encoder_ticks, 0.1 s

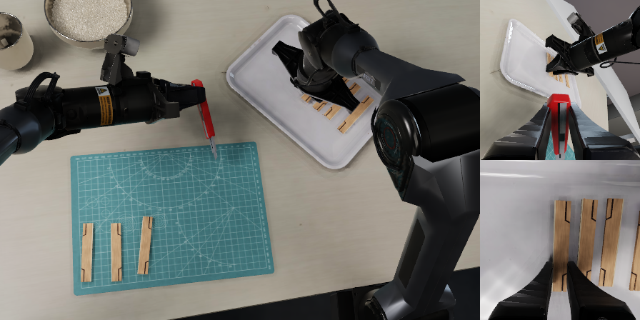R joints 15 119 -69 -15 42 69, 386 -282 20, 12 -20 -97, -78 -63 3, 13. L joints -31 119 -68 72 -58 -94, 359 -68 109, 14 -95 -29, -57 -31 76, 16. Camera -2 -1 850, 31 -15 -94, -16 -98 10
2216,3398,1268,1872,2530,2838,13,1695,3406,1275,2871,1388,978,16

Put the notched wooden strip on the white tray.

2217,3393,1267,1872,2529,2840,0,1695,3406,1275,2871,1388,978,0
